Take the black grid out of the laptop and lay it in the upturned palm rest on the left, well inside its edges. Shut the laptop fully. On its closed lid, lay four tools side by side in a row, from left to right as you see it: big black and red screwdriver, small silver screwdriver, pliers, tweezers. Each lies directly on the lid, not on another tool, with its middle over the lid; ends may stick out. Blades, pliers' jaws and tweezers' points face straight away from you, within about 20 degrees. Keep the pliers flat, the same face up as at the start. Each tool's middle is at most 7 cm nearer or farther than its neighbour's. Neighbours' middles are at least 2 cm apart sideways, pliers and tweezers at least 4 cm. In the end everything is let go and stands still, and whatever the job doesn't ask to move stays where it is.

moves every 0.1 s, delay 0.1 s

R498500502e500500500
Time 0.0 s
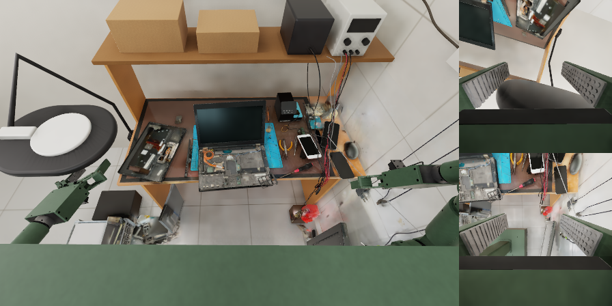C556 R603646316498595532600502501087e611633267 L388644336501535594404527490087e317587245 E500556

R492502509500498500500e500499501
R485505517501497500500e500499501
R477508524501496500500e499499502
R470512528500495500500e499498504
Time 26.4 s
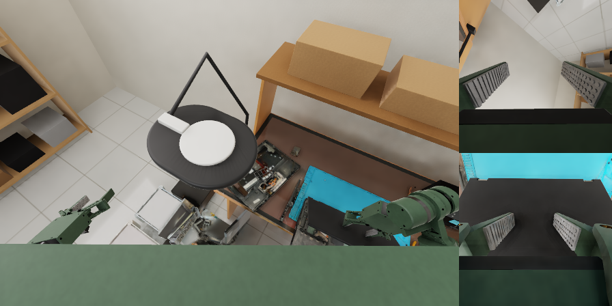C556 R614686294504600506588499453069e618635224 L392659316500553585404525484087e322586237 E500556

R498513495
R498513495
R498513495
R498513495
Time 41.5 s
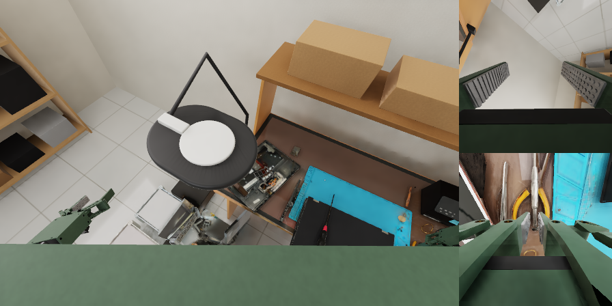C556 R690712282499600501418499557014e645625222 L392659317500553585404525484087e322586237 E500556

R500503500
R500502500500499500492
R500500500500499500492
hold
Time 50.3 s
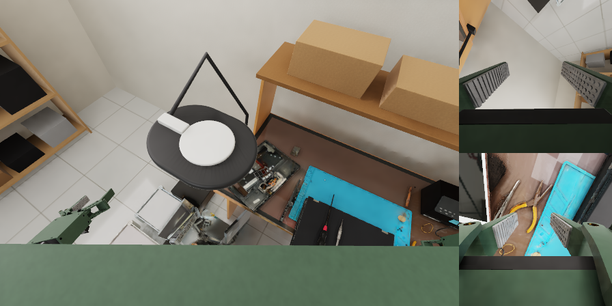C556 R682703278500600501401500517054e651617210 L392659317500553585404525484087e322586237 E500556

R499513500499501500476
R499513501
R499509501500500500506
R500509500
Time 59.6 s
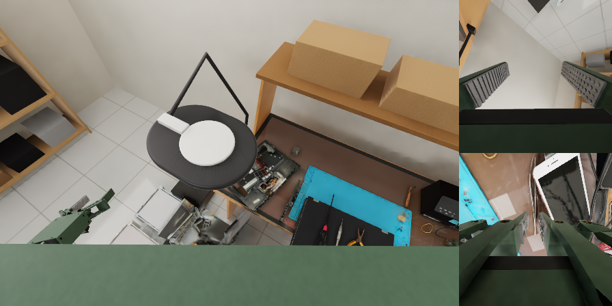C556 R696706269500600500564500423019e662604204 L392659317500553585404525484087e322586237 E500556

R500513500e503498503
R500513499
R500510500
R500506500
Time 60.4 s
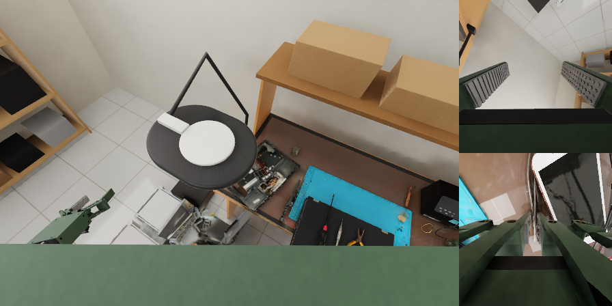C556 R696713269500600500564500423007e661605205 L392659317500553585404525484087e322586237 E500556

hold
hold
hold
R495499504
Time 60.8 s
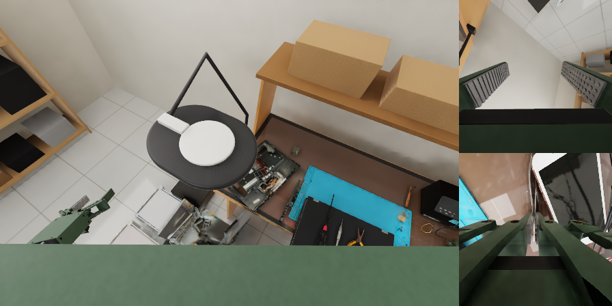C556 R696713269500600500564500423005e662604205 L392659317500553585404525484087e322586237 E500556

R491497508
R494498505
R495490501
R493480500
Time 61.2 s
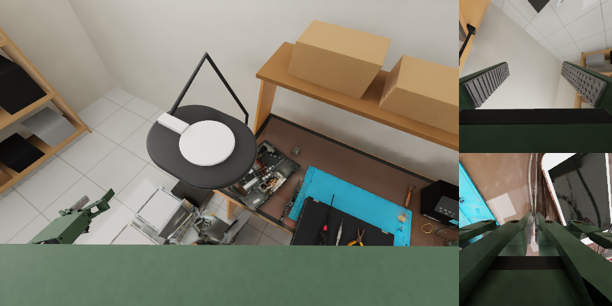C556 R693711271500600500564500423005e662603205 L392659317500553585404525484087e322586237 E500556

R486467500
R480458500
R470463499
R460470499
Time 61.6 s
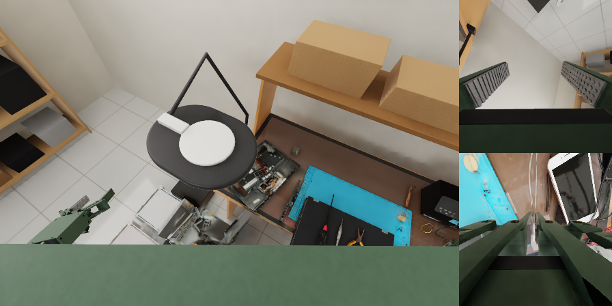C556 R686696271500600500564500423005e663599200 L392659317500553585404525484087e322586237 E500556

R476485499
R495498500
hold
hold
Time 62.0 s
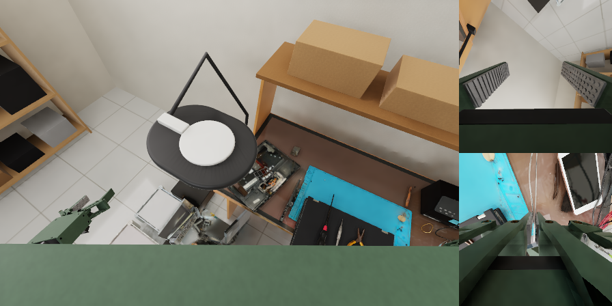C556 R678691270500600500564500423005e662597197 L392659317500553585404525484087e322586237 E500556

R492504498499497499496e498502500
R472512494498490498496e492508497
R447519493498483498496e484516494
R429518496499479499496e478520494
R422510501502480501496e476520493
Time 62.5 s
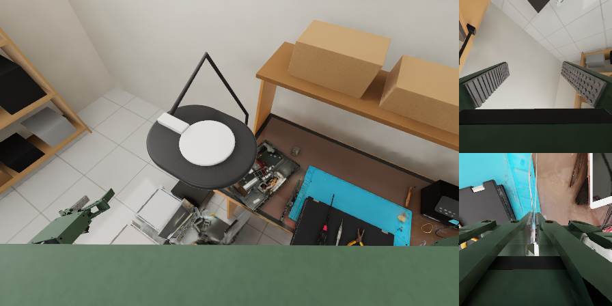C556 R661696268504600498578496437005e658602195 L392659317500553585404525484087e322586237 E500556

R430503505505484502496e478515493
R454499504504491502496e486509495
R482499501501497501496e495504499
R497500500
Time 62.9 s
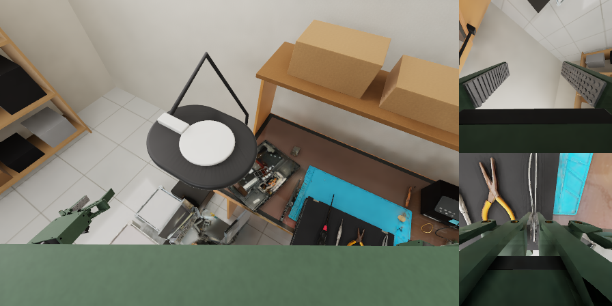C556 R637697270502600503588500453005e650607193 L392659316500553585404525484087e322586237 E500556

hold
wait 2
R499506499
R499512499
R499511500
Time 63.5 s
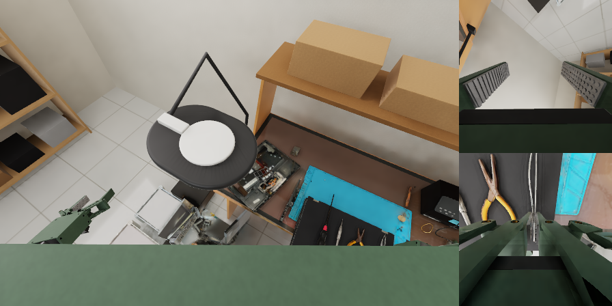C556 R637699270502600503589500454005e649608193 L392659316500553585404525484087e322586237 E500556

R500506500
R500504500
R500502500500500500517
R500500500500500500517
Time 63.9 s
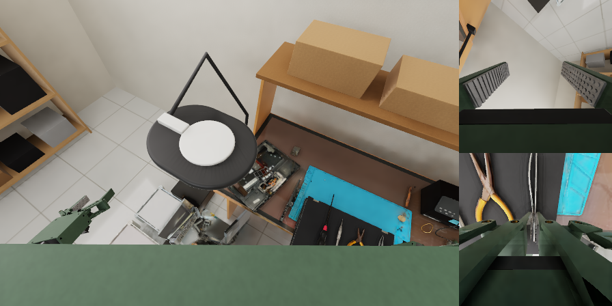C556 R637702270502600503589500453005e649609193 L392659316500553585404525484087e322586237 E500556

R499500500500500500514
hold
hold
hold
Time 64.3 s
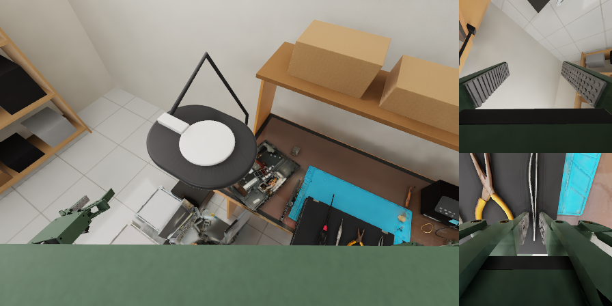C556 R637702270502600503589500454020e649609193 L392659316500553585404525484087e322586237 E500556

hold
R500485500
R500470500
R496461504500500500540
R491456508500500500540
R482462517501500500539
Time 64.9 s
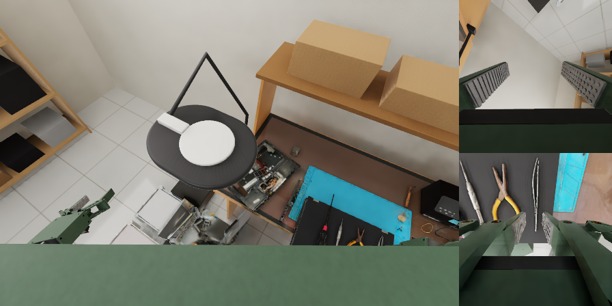C556 R635688270502600502588499453040e652608197 L392659316500553585404525484087e322586237 E500556

R474468522501500500520
R472469524501499500509
R472469525
R484482515
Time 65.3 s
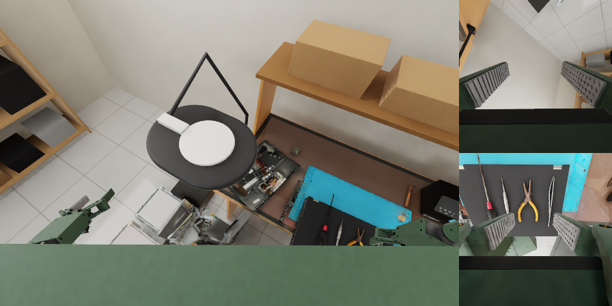C556 R624674278502600502588499453069e653615213 L392659316500553585404525484087e322586237 E500556

R496496506
hold
hold
hold
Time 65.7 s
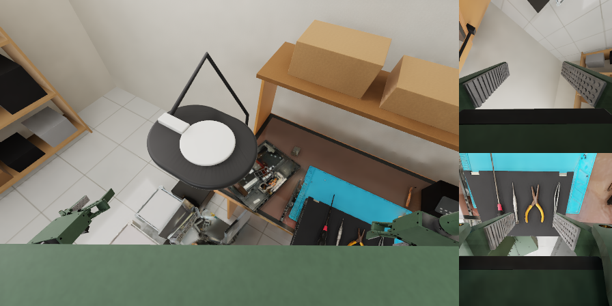C556 R622671281502600503589500454069e653618220 L392659316500553585404525484087e322586237 E500556

hold
hold
hold
hold
